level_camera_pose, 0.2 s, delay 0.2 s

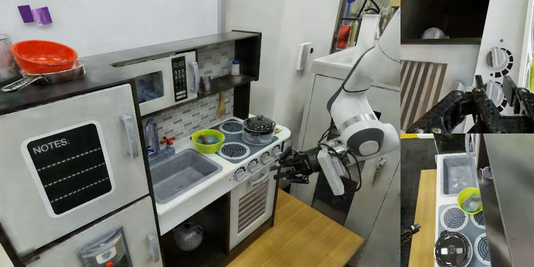R 228 538 699, -86 48 19, -44 -87 21, 29. Camera 584, -2 48 88, 100 4 0
R557635425414548519456413521029

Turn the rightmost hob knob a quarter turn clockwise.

R561642440415523547488404526030
